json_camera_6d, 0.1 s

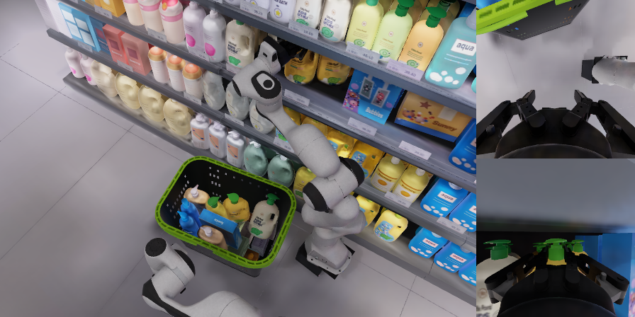R 248 -452 1492, 77 -61 16, 61 66 -43, 31. L -253 473 1541, 3 59 81, 74 54 -41, 85. Camera 1991, 0 -55 -83
{"right": {"position": [0.248, -0.452, 1.492], "rotation": [-0.159, -0.432, -0.888, 0.615, 0.660, -0.432], "gripper": 0.031}, "left": {"position": [-0.253, 0.473, 1.541], "rotation": [0.676, -0.605, 0.420, 0.736, 0.535, -0.414], "gripper": 0.085}}

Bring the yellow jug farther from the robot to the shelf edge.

{"right": {"position": [0.249, -0.452, 1.491], "rotation": [-0.163, -0.427, -0.889, 0.615, 0.661, -0.430], "gripper": 0.017}, "left": {"position": [-0.253, 0.473, 1.541], "rotation": [0.676, -0.605, 0.420, 0.736, 0.535, -0.414], "gripper": 0.085}}
